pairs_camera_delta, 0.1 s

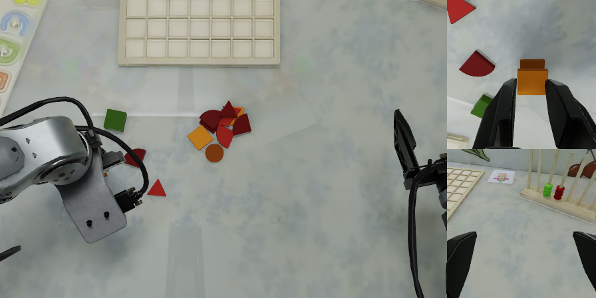R 244 -41 585, -16 -89 43, 99 -17 3, 82. L -167 26 650, -4 16 99, -90 43 -11, 23. Camera 686, 0 -13 -99

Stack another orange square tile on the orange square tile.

R: position x=+0 y=+0 z=+0 rotation rx=+0.0 ry=+0.0 rz=+0.1 | L: position x=+0 y=+2 z=+7 rotation rx=-0.5 ry=+0.1 rz=+0.0 grip=-11
